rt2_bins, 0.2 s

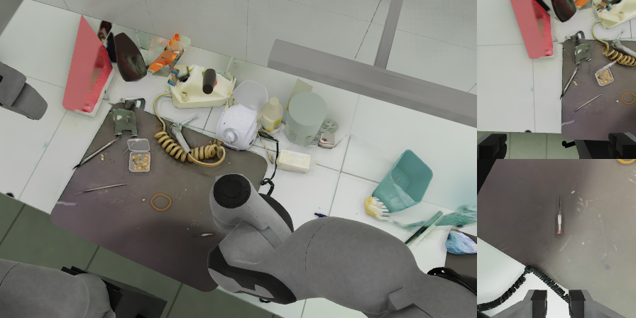R 307 63 86, -1 -1 -100, 87 49 -2, 17. L 308 553 337, 4 0 -100, 3 -100 0, 78. Camera 112 -33 1105, 33 14 -93, 39 -92 0

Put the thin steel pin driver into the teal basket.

0 121 136 124 128 128 127 191 128 128 128 128 128 128 0
